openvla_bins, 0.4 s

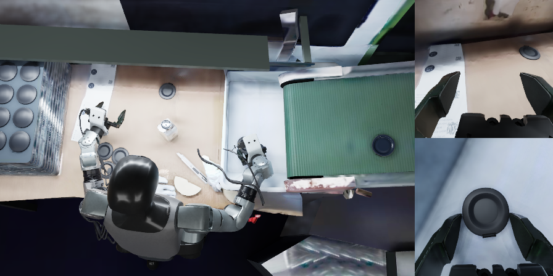R 147 36 1427, -21 -38 90, 95 -31 9, 63. L -338 -107 1403, 36 -76 55, 93 34 -13, 82. Camera 1399, 0 -26 -96

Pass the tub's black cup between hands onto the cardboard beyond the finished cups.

127 122 111 128 129 127 175 128 128 128 128 128 128 255
